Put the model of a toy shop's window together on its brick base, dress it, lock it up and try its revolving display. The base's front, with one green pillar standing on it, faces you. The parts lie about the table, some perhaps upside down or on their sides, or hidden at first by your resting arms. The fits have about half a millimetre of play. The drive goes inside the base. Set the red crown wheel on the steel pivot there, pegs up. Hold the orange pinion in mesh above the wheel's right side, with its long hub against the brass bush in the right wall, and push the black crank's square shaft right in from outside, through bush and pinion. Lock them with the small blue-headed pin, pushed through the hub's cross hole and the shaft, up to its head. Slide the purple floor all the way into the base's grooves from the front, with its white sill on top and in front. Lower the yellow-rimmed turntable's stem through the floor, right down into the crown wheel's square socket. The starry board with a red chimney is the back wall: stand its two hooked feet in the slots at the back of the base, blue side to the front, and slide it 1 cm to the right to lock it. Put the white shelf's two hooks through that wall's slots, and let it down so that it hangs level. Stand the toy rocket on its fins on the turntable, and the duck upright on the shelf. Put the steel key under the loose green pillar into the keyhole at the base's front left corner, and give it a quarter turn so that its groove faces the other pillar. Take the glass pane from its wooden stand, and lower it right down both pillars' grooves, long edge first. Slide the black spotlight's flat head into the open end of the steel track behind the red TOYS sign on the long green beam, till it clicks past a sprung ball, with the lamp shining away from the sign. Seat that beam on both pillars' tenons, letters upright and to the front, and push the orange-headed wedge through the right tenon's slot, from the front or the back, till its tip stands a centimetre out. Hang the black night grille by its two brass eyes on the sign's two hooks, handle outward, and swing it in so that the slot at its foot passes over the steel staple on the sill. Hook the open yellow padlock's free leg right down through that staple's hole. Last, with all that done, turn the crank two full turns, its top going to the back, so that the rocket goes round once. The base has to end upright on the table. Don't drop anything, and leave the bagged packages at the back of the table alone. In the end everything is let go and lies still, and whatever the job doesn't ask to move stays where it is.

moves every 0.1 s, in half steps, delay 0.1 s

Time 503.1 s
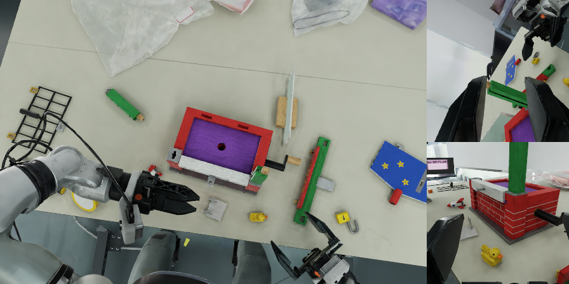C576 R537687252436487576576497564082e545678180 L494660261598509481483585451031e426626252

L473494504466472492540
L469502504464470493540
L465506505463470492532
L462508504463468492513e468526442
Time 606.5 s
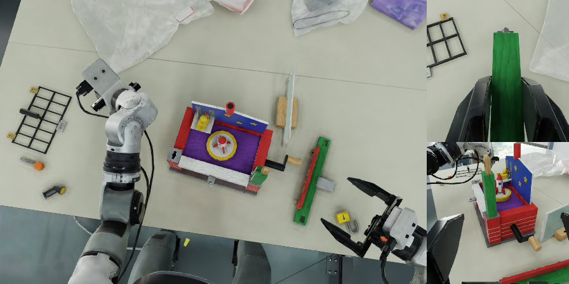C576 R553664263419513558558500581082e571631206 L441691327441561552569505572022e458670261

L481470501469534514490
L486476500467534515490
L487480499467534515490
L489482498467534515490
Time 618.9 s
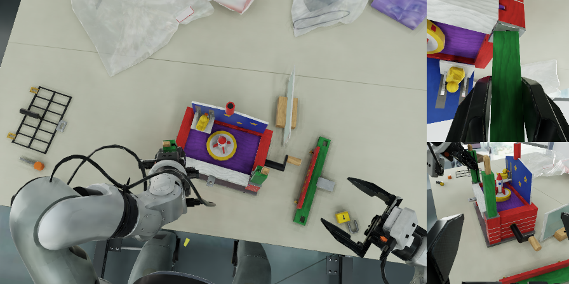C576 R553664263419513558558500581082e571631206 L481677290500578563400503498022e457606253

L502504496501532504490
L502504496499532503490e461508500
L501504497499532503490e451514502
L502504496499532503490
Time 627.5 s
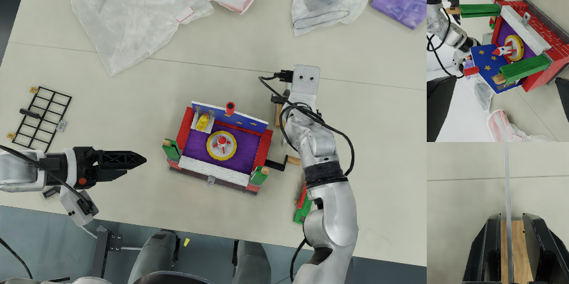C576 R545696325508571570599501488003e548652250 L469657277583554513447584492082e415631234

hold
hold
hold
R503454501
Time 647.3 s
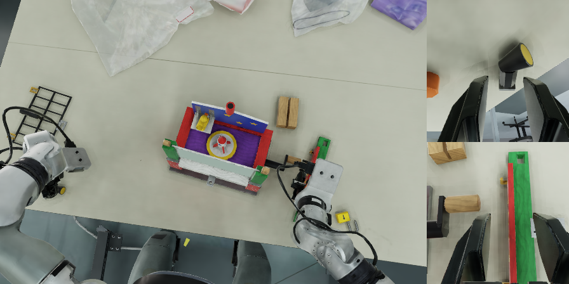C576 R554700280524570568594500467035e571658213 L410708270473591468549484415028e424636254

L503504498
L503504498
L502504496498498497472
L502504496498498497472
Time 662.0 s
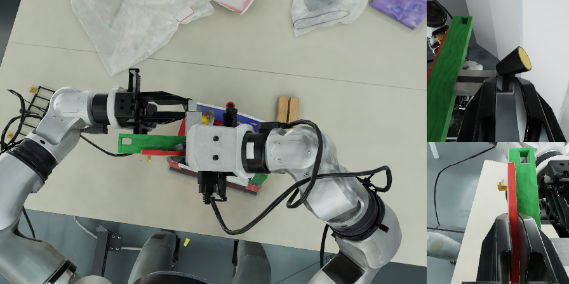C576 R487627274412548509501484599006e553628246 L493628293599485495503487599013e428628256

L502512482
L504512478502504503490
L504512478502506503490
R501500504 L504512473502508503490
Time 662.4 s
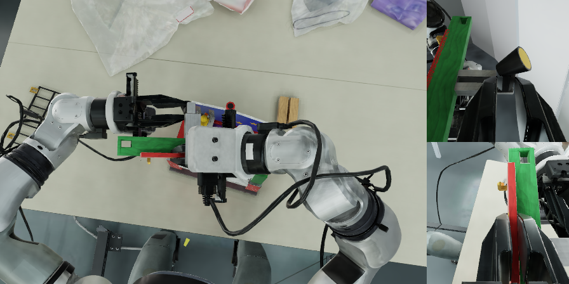C576 R487627273412548508500484599006e553628246 L493629292599484498500487599013e427628254

R502500506 L506512469503508505490
R501500509 L500500500500500500490
R502498511 L500500500500500500490
R502498511503506501495
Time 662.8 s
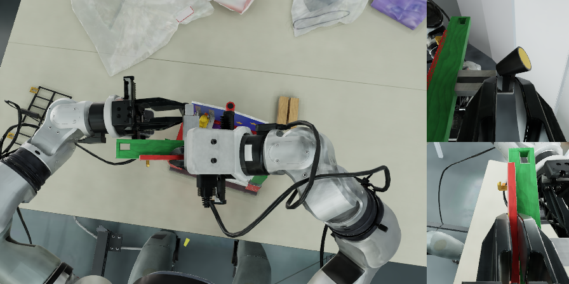C576 R487627273412548507499484599006e553628246 L492629292599484500498487599013e426628253

R502500506 L501504494
R502500503 L503504493
L503504491
L502504492
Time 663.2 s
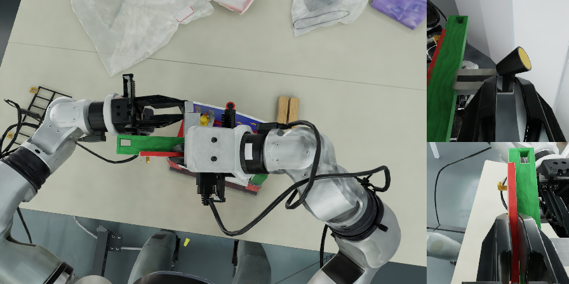C576 R487627274412548509501483599006e553628246 L492628293599484501497487599013e426628253

L502504496
L503502501
R502500503 L504504502501506502490
R502500503 L504506502502508503490
L506508501502510503490
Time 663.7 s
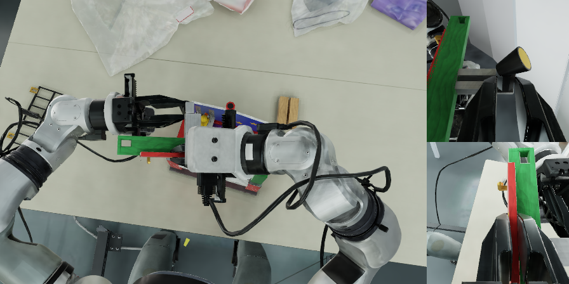C576 R487628274413548509501484599006e553628246 L493629293599485498500487599013e427628254

L504510499502512506490
L504508499501508504490
L502508499499506503490
L502508499
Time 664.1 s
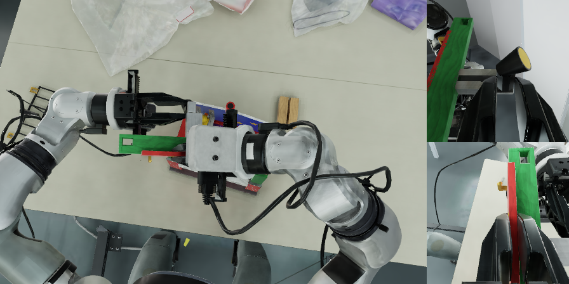C576 R487628274413548509502484599006e553628246 L493629293599486494504485599013e428628256

L502508499
L501506497
L502506496
L501506497
L502506499
L502506503
L502504511
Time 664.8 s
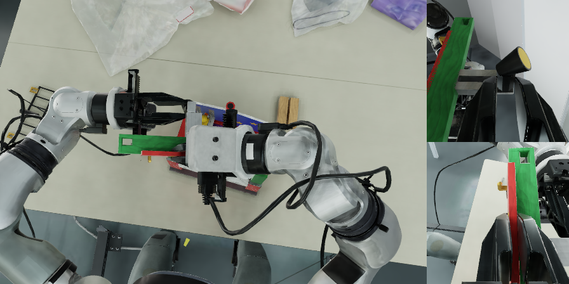C576 R487628274413548509502484599006e553628246 L493629293599485493505485599013e429629256

L502506511
L500506507
R499502496 L498502508
R500502493494496499495 L496502512497492499490
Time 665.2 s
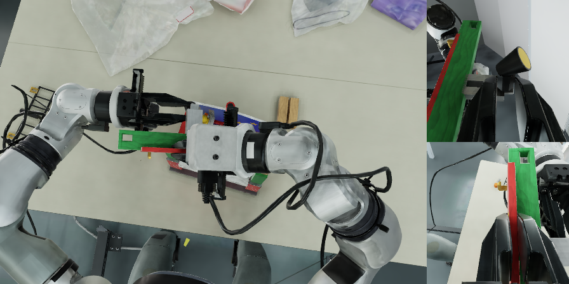C576 R487627275412547512503482598006e553628246 L494630292598487489509485598013e430629257

R498502494 L496502512497492499490
R498504494 L497502514498492501490
R498504497 L496502512498494501490
R498504497 L497502509
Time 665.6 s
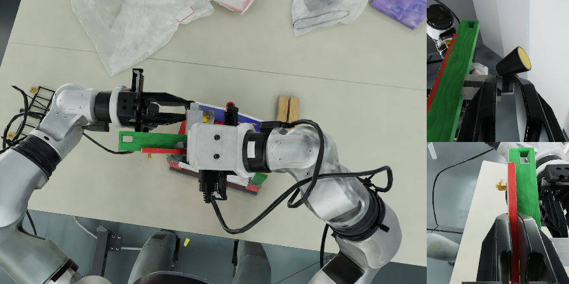C576 R487627274412547510502483599006e553628246 L494630293599486490508485599013e430629257

L497502507
hold
hold
hold
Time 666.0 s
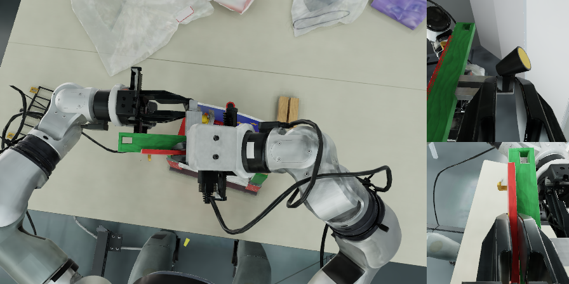C576 R487627274412547509502483599006e553628246 L494630294599487491507486599013e430629257

L502496499500498500490
L503494498500496500490
L503496498
L504500495
L502500496
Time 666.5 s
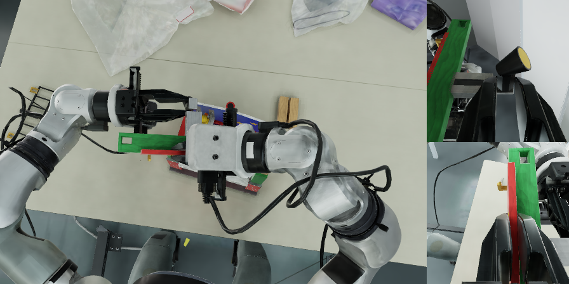C576 R487627274412547509502484599006e553628246 L494629294599486494504487599013e429628257

L504500495
L502500496
hold
hold
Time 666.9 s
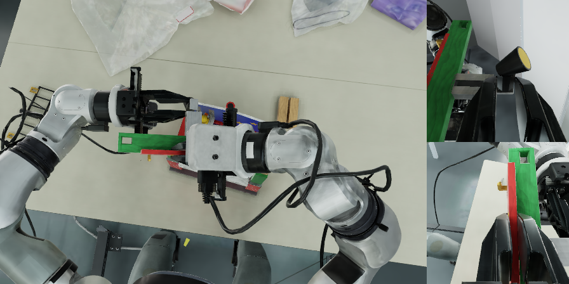C576 R487627274412547509502484599006e553628246 L494629294599487494504486599013e429628256

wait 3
L500502500
L499502498
L499502496
L499502496
L500502493
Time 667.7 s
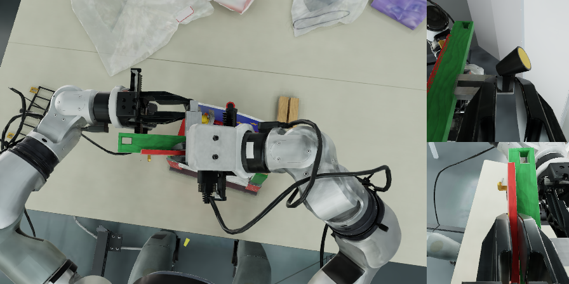C576 R487627274412547509502484599006e553628246 L494630293599487493505486599013e429628256

L500502493
L500502493
L502500492
L502500492
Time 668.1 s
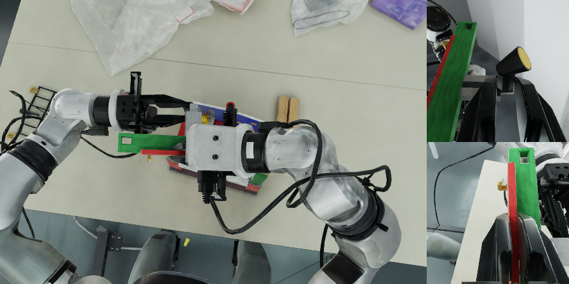C576 R487627274412548509502484599006e553628246 L494630292599487494505486599013e428628256

L501500494
hold
hold
hold
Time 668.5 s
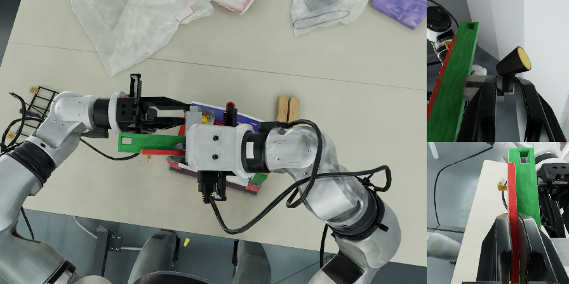C576 R487627274413548509502484599006e553628246 L494630292599487494504486599013e428628255

L501500497
L501500494
L499502488
L500502486
L500502486
L500502486
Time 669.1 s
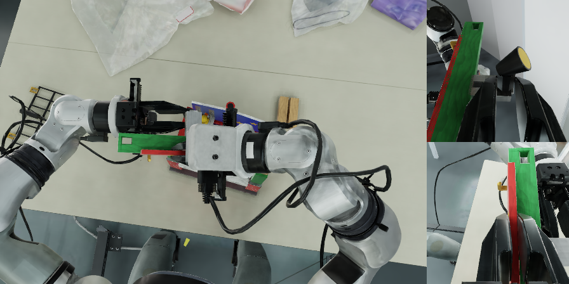C576 R487627274413548509502484599006e553628246 L494630290599487494505486599013e427628254

L501502484
L500502483
L502504482
L502504482
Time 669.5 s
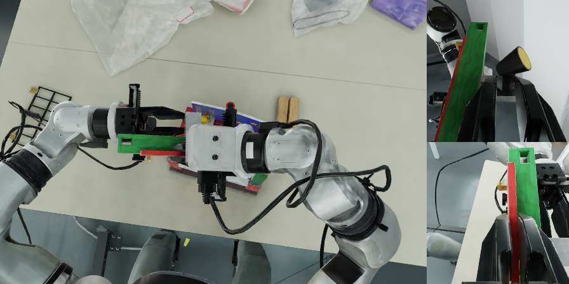C576 R487627274412547509501484599006e553628246 L493631287599487494504486599013e425628252

L501502484
L500502483
L502504482
L500502483
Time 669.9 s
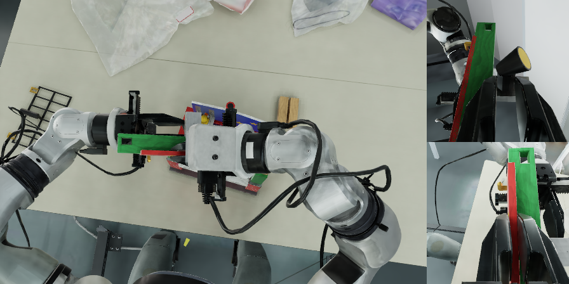C576 R487627274412547509501484599006e553628246 L493631285599487494504486599013e424628251

L500502490
L501502494
L501502494
L501502494
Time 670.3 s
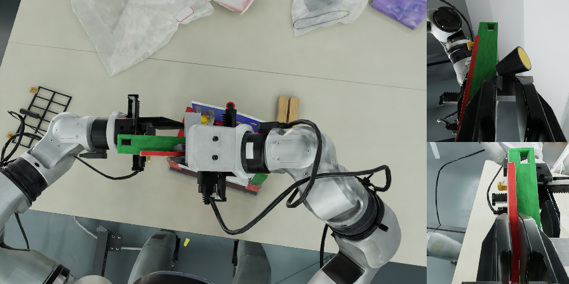C576 R487627274412548508501484599006e553628246 L493631284599487495503486599013e423628250

L501502494
L502502496
L502502496
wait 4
L501500497500502500514
L501500497500502500512
L502500499500502500510
L501500504
L501498504
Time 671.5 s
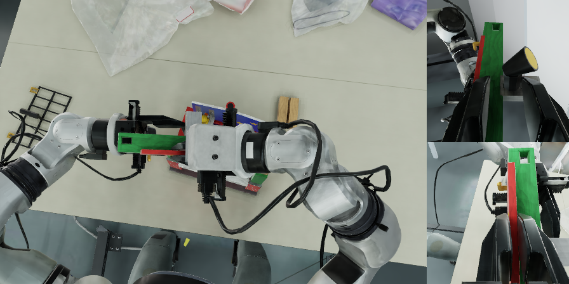C576 R487627274413548509502484599006e553628246 L493631283599487493505486599025e423628250

L499498503
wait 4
L489500505
L480502506
L465504509
L455504512
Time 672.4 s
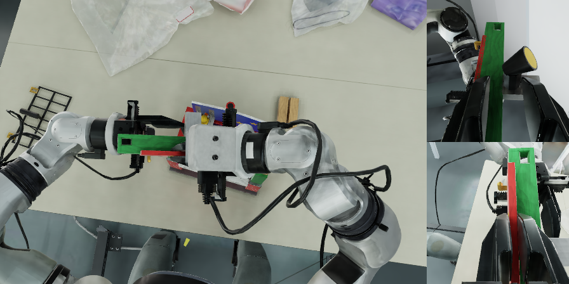C576 R487627274412547509501484599006e553628246 L491632283599488491507485599025e423628250

L450504515
L449506513
L459510511491494501500
L468512507483492504500
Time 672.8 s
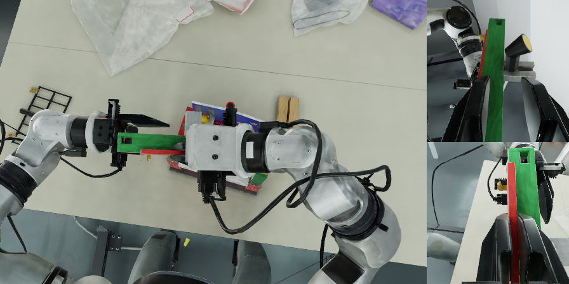C576 R487627274412547509502483599006e553628246 L485632284599487491507485599025e421629248

L473518504471492508500
L476520500464492508500
L474526498458490509535
L474526498455490512535
